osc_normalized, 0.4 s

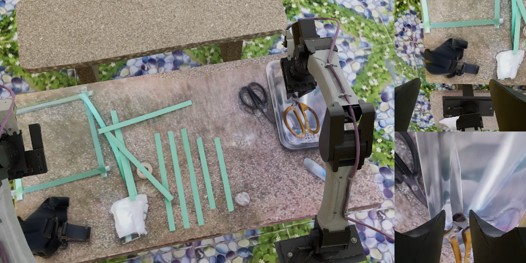R 429 -353 80, 21 0 -98, -7 -100 -2, 30. L 274 352 312, 47 1 -88, -2 -100 -2, 87. Camera -106 49 1212, 39 -8 -92, -21 -98 0

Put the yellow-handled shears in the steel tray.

[0.102, -0.414, -0.263, 0.005, -0.001, -0.274, 1.00, 0.000, 0.000, 0.000, 0.000, 0.000, 0.000, -1.00]
